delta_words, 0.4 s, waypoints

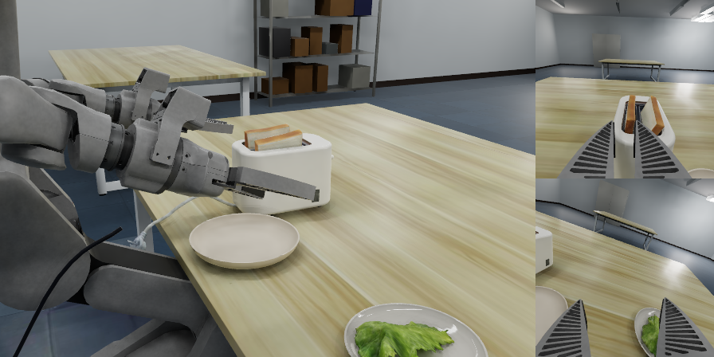R 21 275 694, 83 40 40, 53 -31 -79, 119. L -100 284 1115, 87 26 43, 45 -4 -89, 30. Camera 483, 0 34 94, 100 0 0

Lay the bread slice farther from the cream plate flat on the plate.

R close 1 L right 11 down 4 near 4 tipaway 8 cw 2 tipleft 3 open 1
